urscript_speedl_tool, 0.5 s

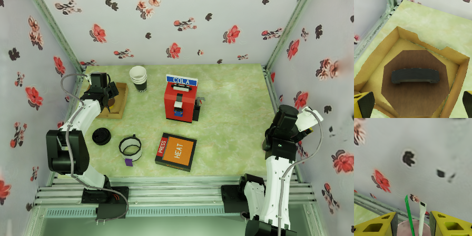R 465 683 362, 84 33 44, 44 7 -90, 30. L -366 808 604, -31 66 68, 89 -3 45, 87. Camera 985, -1 87 49, 100 1 0

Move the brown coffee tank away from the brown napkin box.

speedl(in_tool([0.000, 0.000, 0.000, 0.00, 0.00, 0.00]), a=5) # right
rq_move(172) # right
speedl(in_tool([-0.001, 0.000, -0.001, 0.00, -0.01, 0.01]), a=5) # left
rq_move(19) # left
